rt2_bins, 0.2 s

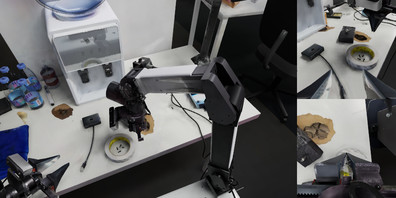R 256 -110 87, -2 -1 -100, -98 22 2, 2. L 207 149 145, 51 -80 -32, -84 -54 1, 39. Camera -121 3 706, 61 -25 -75, -38 -92 0

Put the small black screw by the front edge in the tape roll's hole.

0 123 161 123 128 127 100 255 128 128 128 128 128 128 139
